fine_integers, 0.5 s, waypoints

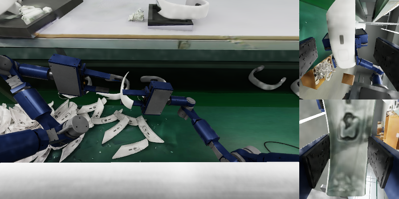R 433 95 293, -17 93 31, -16 29 -94, 43. L 483 171 316, 4 -96 -28, 4 -28 96, 70. Base. Head 0 51. Camera 116 1 676, 62 0 -78, 0 -100 0
43266,9450,29302,-12536,-437,2485,4310,48322,17105,31618,18582,623,80,7031,0,0,0,-2,8988

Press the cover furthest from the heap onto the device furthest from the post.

43162,9840,29688,-12395,-539,2538,0,48303,16280,31156,18490,804,-5,6992,-10,12,-7,-1,8952
